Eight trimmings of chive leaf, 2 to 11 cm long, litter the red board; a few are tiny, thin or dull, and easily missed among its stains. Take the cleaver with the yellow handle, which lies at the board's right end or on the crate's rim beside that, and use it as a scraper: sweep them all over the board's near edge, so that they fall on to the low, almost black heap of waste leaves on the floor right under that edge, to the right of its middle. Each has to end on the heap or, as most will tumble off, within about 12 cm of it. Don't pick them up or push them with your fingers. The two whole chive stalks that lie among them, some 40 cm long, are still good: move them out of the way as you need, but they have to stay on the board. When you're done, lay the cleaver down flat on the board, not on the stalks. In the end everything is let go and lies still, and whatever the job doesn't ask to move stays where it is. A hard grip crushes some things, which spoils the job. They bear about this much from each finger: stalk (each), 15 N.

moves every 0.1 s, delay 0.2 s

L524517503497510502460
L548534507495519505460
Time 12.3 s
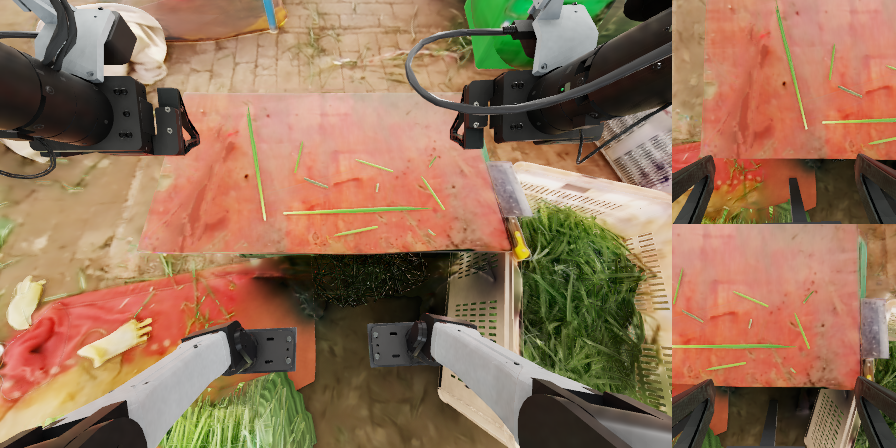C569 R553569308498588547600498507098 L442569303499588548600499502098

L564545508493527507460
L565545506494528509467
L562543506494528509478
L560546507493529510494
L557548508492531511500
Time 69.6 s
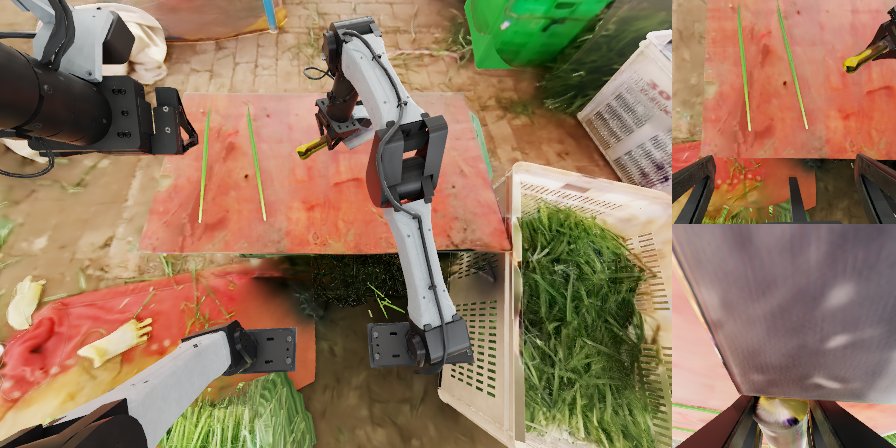C569 R497633354475597494550508414030 L442569303499588548600499503097

R524500492500490503490
R549502484499481506490
R558509479499477506490
R556508487503479507490
R531505494506483506490
R510503494505487504490
R497500495505490504490
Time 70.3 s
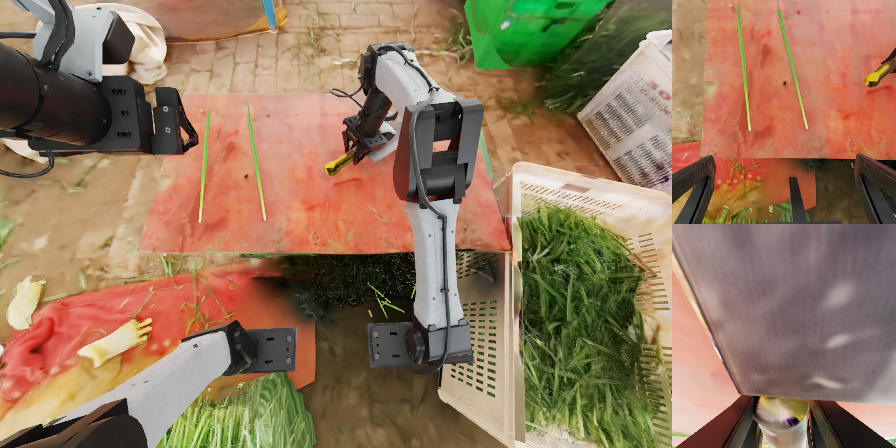C569 R514643349473595483562504421030 L442569303499588548600499503097

R496504496503493503490
R497504494502495502490
R498504494501496501490
R498504493500497500490
R499504493499497500490
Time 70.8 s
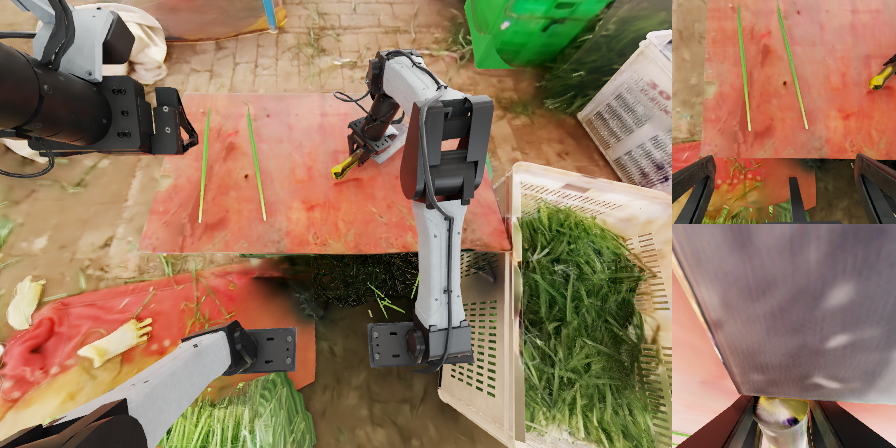C569 R516644349470594486567510426030 L442569303499588548600499503097

R499504493499497500490
R499504493500497500490
R499504493499497500490
R499504494
R499504494
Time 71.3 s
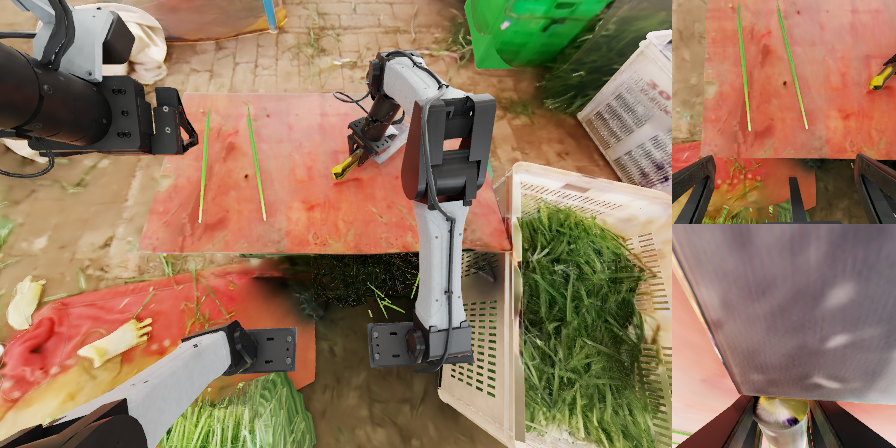C569 R516644349470595487567511427030 L442569303499588548600499503097

R499504496
R499504496
R499504496498500500523
R499504496498500500523
R499504496498500499519
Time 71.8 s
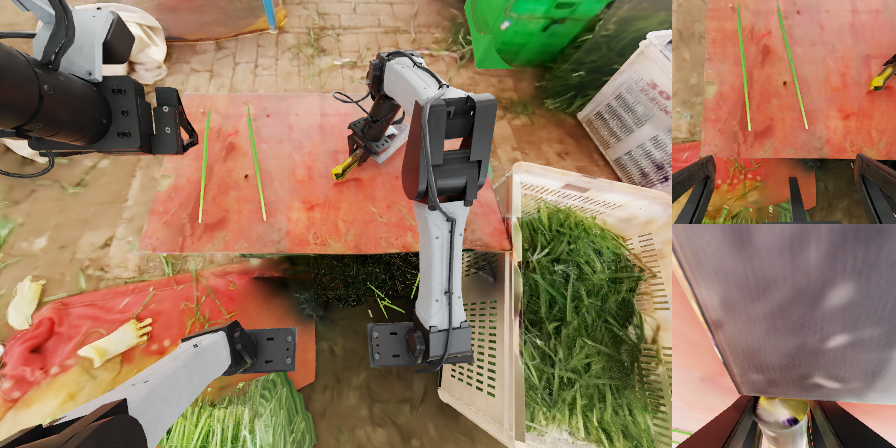C569 R516644349470594487569512428031 L442569303499588548600499503097

R502505497
R503505498
R503505498
R510483498
R518461499
R533447507505500497500
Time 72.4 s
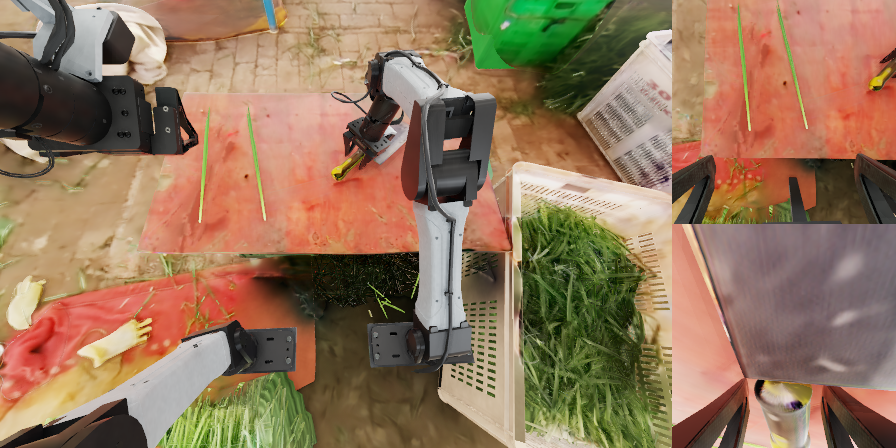C569 R515643347469594485569511428051 L442569303499588548600499503097

R546442517513500495500
R563446512516501492500
R570443511520501489500
R574446505520500488500
R575456501517499487500
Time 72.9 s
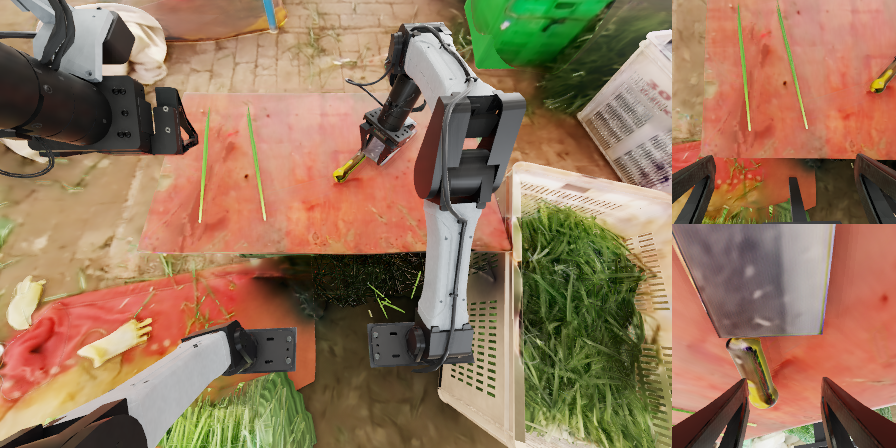C569 R527630344474595483570506429051 L442569303499588548600499503097

R578468497514499487500
R579474496513499487500
R580475495513498487500
R580474494513498487500
R577476494512498487500
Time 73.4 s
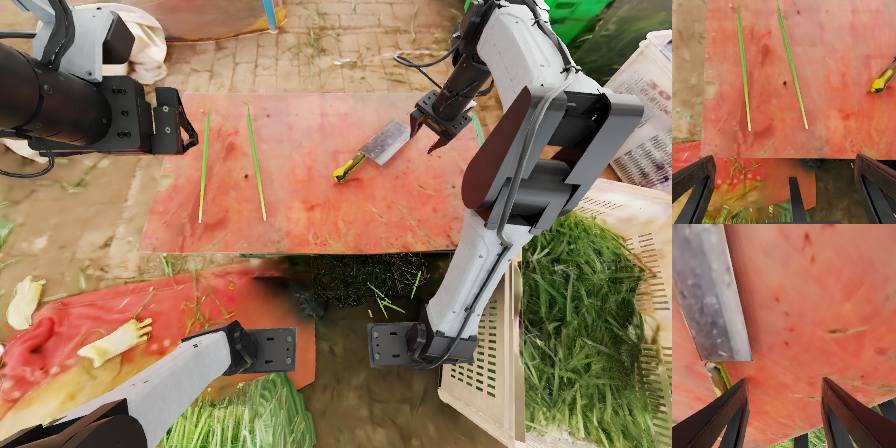C569 R554618343486599499570509430051 L442569303499588548600499503097

R573478493511498488500
R557481495509498490500
R543482496508498492500
R526483499506499494500
R516483500506499495500
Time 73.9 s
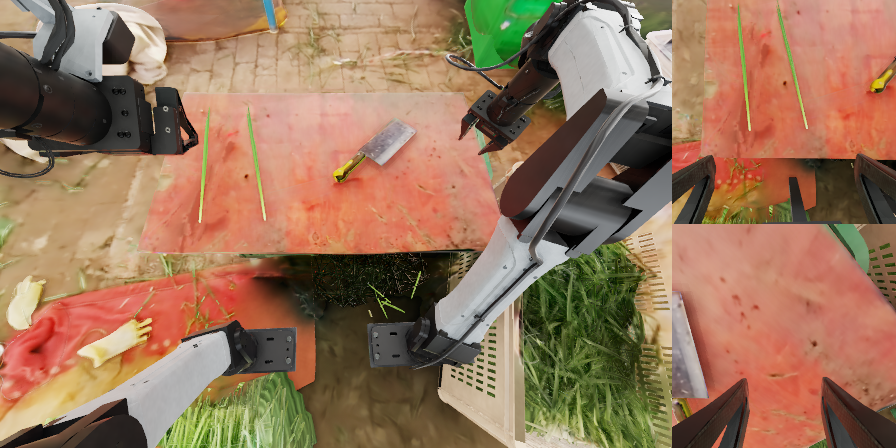C569 R580615340497600509572509431051 L442569303499588548600499503097

R513483501505500496500
R512483501505501496500
R512482501505502496500
R512482501505503497500
R511484502505502497500
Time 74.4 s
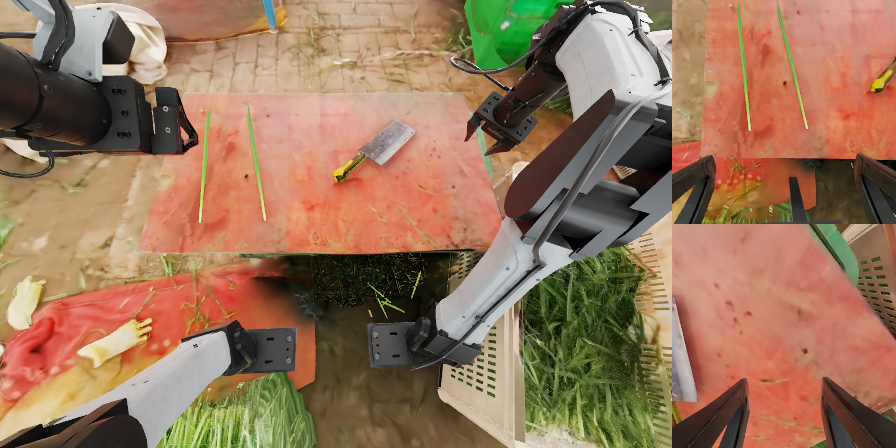C569 R582616340498599510575508434051 L442569303499588548600499503097

R508487503504502498500
R504492504503501498500
R502495504
R501496503
R500497502
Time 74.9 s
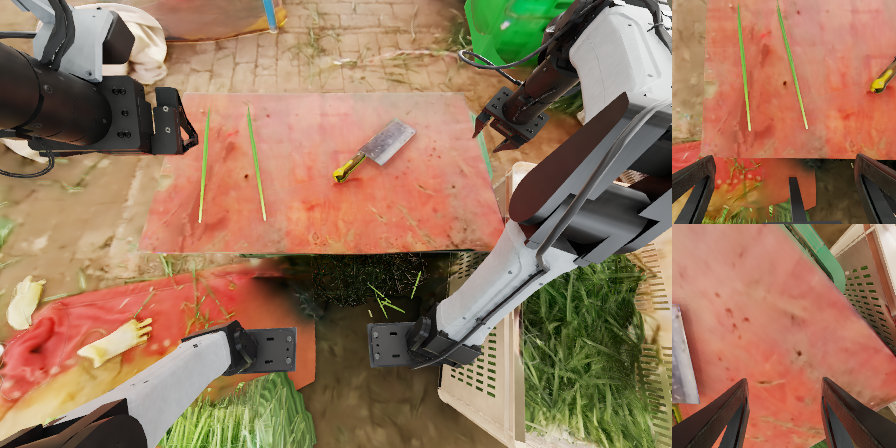C569 R585612340501599513573508433051 L442569303499588548600499503097

R500499502
hold
hold
hold
hold
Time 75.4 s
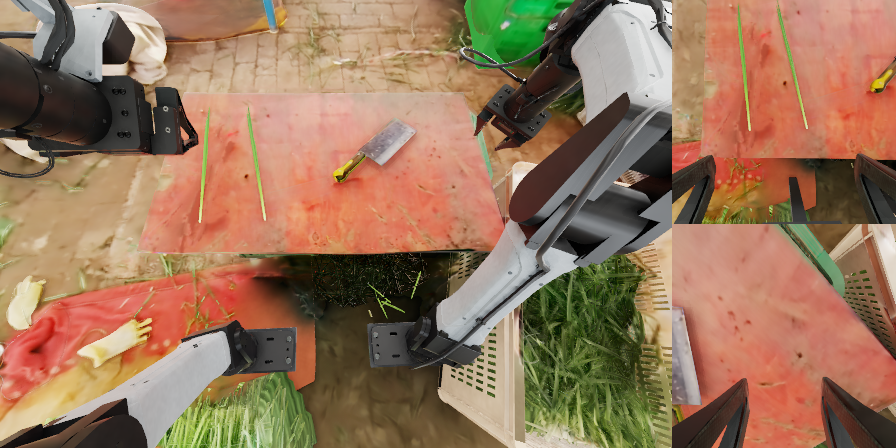C569 R585611340502599515573508433051 L442569303499588548600499503097

hold
hold
hold
hold
hold
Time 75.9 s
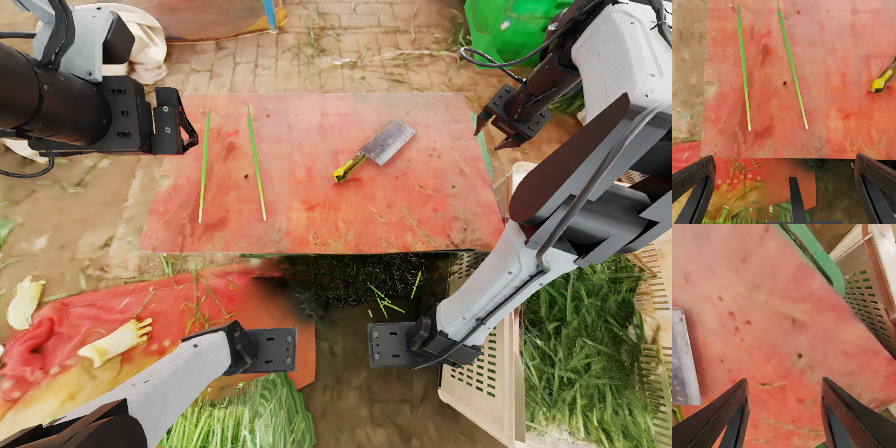C569 R585611341502599515573508433051 L442569303499588548600499503097

hold
hold
hold
hold
hold
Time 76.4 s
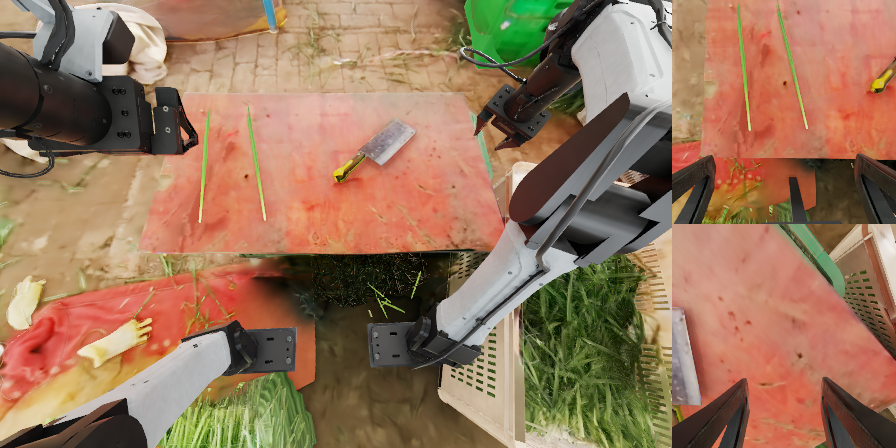C569 R585611341502599515573508433051 L442569303499588548600499503097

done
